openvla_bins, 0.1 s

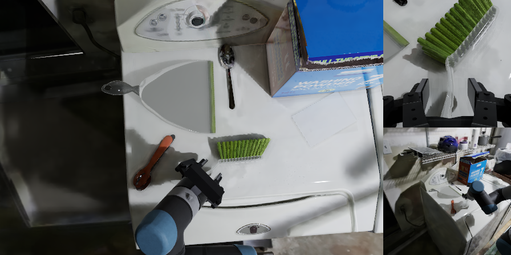R 47 113 877, 41 -32 86, 70 71 -7, 43. Camera 928, 0 -15 -99

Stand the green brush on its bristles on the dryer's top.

128 128 128 128 128 128 128
